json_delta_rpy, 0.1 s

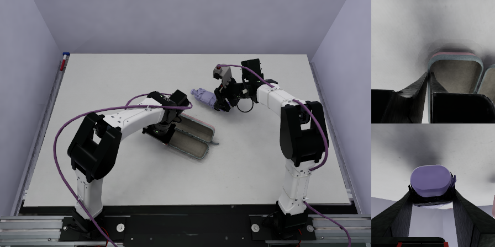R 464 -123 68, 38 67 -64, -86 51 3, 53. L 299 84 37, 16 20 -97, 89 -45 5, 4. Camera -169 25 942, 52 -2 -86, 0 -100 2

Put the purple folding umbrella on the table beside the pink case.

{"right": {"position": {"x": 0.0, "y": -0.1, "z": -1.2}, "grip": 0.13}, "left": {"grip": 0.00}}
